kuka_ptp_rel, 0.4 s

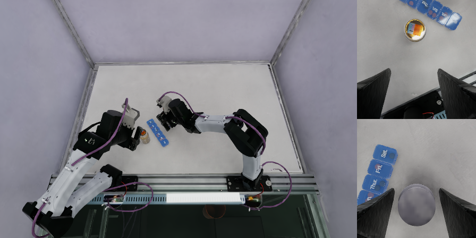R joints 50 109 62 12 0 -1, 316 79 51, 52 64 -57, 78 -63 1, 69. L joints -28 41 46 -56 1 0, 164 218 155, 56 -30 -78, -47 -88 1, 70. Camera -180 -5 941, 49 2 -87, 0 -100 -2

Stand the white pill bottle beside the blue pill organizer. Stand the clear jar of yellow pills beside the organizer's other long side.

R: PTP_REL {A1 0.06, A2 -0.47, A3 0.45, A4 -0.92, A5 0.12, A6 -0.05}
R: GRIP(69.9)
L: PTP_REL {A1 -0.04, A2 0.12, A3 0.15, A4 0.01, A5 -0.03, A6 -0.03}
L: GRIP(70.2)
